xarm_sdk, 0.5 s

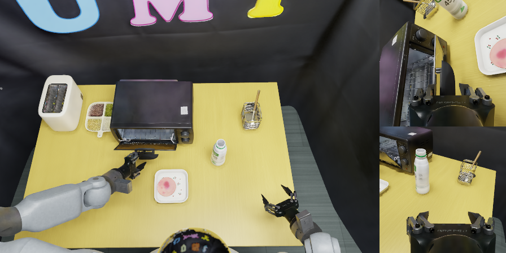R 304 -302 166, 77 28 -58, 40 -91 9, 83. L 455 199 134, 65 -43 -63, -70 0 -71, 49. Camera 14 -1 1319, 44 1 -90, -1 -100 -1
right.set_servo_cartesian([303.9, -301.6, 165.6, 171.3, -54.2, 30.5])
right.set_gripper_position(690)
left.set_servo_cartesian([455.2, 199.4, 134.4, -131.5, -17.2, -108.7])
left.set_gripper_position(412)

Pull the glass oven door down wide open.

right.set_servo_cartesian([303.0, -283.4, 160.4, 169.1, -53.5, 35.3])
right.set_gripper_position(637)
left.set_servo_cartesian([429.0, 200.0, 105.0, -126.9, -15.4, -110.0])
left.set_gripper_position(418)
